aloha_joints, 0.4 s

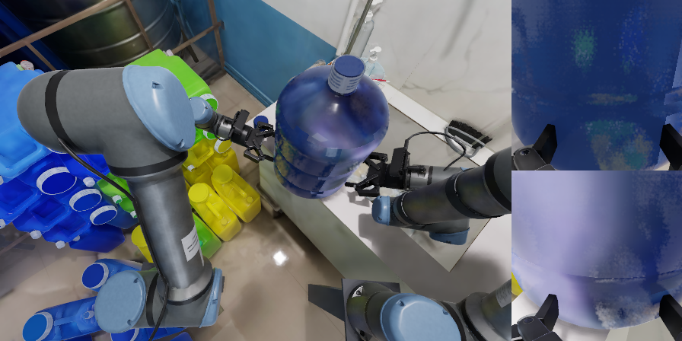R joints -96 -118 -145 15 148 -66, 402 -251 454, 28 82 -49, 95 -32 0, 88. L joints -84 -127 -105 -104 25 157, 475 -21 455, -28 -94 -17, -96 29 0, 88. Camera 71 -1 1156, 41 7 -91, 7 -100 -4
[-1.465, -2.220, -1.828, -1.820, 0.430, 2.741, 1.00, -1.669, -2.058, -2.526, 0.255, 2.583, -1.146, 1.00]

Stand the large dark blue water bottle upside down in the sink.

[-1.469, -2.172, -1.822, -1.887, 0.416, 2.738, 1.00, -1.675, -1.950, -2.521, 0.145, 2.596, -1.126, 1.00]
